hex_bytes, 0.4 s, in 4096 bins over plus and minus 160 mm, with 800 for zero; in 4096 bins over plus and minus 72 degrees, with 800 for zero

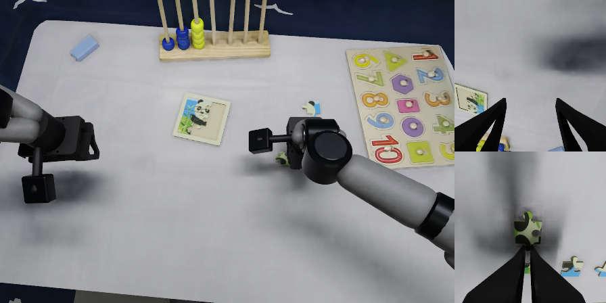R 146 758 250, 1 100 -1, 2 1 100, 6. L -274 653 221, 17 98 -2, -98 17 1, 60. Camera 777, -1 94 33, 100 1 0

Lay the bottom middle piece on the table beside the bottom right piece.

8127FF821800800800FC880080080080080080055C
